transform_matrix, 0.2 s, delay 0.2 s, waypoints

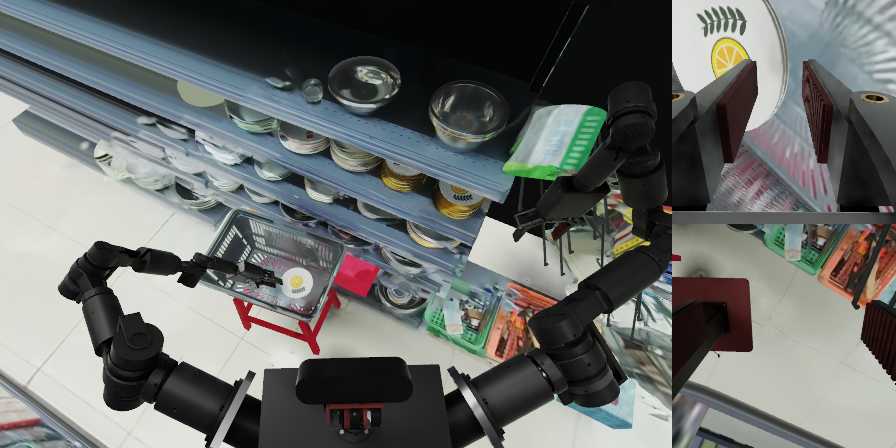R 322 -464 148, -2 1 -100, 1 -100 -1, 86. L 443 275 -417, 8 -52 -85, -11 84 -53, 27. Camera -95 13 962, 50 1 -86, -2 -100 -3
right matrix: 1.000 0.013 -0.017 0.322 0.013 -1.000 0.012 -0.464 -0.017 -0.012 -1.000 0.148; gripper: 0.086
left matrix: -0.991 -0.109 0.083 0.443 -0.136 0.841 -0.524 0.275 -0.013 -0.531 -0.847 -0.417; gripper: 0.027

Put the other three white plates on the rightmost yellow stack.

right matrix: 1.000 0.014 -0.018 0.322 0.014 -1.000 0.011 -0.464 -0.018 -0.011 -1.000 0.148
left matrix: -0.991 -0.105 0.077 0.444 -0.130 0.838 -0.530 0.263 -0.009 -0.536 -0.844 -0.439; gripper: 0.030
